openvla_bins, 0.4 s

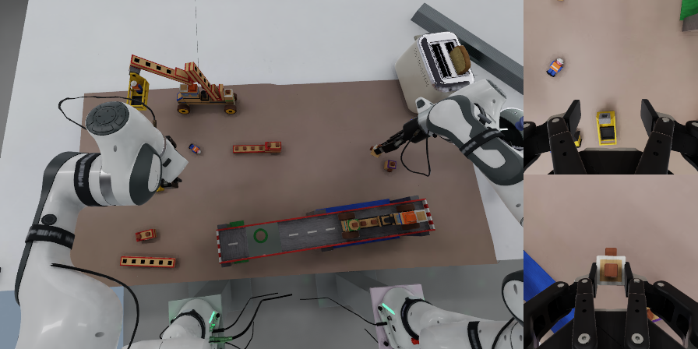R 435 -93 886, -46 36 81, 67 -46 59, 32. L -255 -14 728, -1 23 97, 12 97 -23, 68. Camera 934, 1 -23 -97

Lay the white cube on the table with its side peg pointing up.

93 140 129 102 136 151 0 128 128 128 128 128 128 199
